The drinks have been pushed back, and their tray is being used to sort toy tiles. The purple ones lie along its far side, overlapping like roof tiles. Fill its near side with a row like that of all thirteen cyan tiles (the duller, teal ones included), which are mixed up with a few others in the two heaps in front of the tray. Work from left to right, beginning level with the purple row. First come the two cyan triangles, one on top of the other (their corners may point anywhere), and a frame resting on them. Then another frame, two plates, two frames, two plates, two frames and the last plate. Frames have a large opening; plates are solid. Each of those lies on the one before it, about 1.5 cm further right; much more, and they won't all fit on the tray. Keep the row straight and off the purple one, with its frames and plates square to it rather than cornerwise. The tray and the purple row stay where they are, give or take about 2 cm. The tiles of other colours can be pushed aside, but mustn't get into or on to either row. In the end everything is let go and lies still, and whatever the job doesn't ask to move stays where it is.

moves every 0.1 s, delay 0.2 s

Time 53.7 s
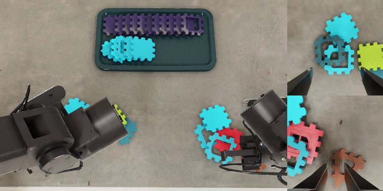C568 R551673293503599516600496508022 L470670294491594532583489555065

R494480499500503498500 L497499495
R487477498501506497500 L496499494
R481482498503511497540 L497499496
R480488499504515496540 L498499499
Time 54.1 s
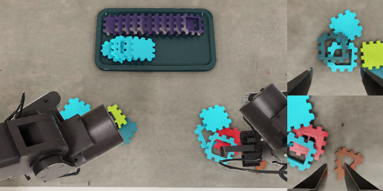C568 R548666294504598517600495506022 L469671292492594533582487556065

R488495500502512497530 L498499500
R491497501503513498511 L499498500
R489497500504514497500 L499498501
R492498500503511497500 L499498501
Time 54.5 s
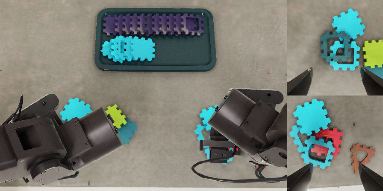C568 R542663294509598520599492493064 L469671291492594532582488556065

R494499501504512497500
R494499500504514496500
R496499500504511497500
R498499500503509498500
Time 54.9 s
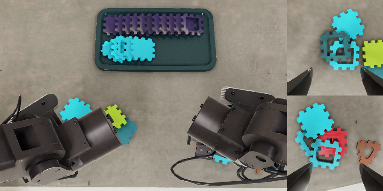C568 R538663294516596523597490477065 L469670291492594533582487556065

R498499500503508497500
R498499501502505498500
R499500500501503498500
R498500500
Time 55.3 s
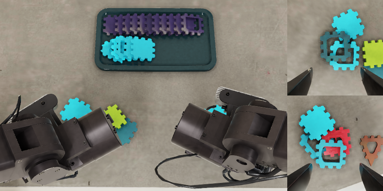C568 R537662295519595524594489467065 L469670291492594533582487556065

R497501500
R496501500
R498501500
hold
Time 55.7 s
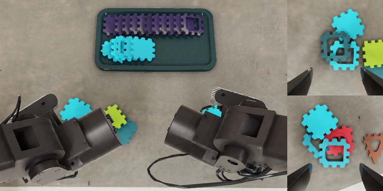C568 R535663295520595524593489466065 L469670291492594533582487556065

R502499501
R502499501
R502499500
R502500500
hold
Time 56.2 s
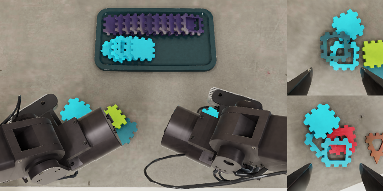C568 R534663295520595524593489466065 L469670291492594533582487556065

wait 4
L496505507499499499500
L493511514
L495519514497499498500
L500523511496500497500
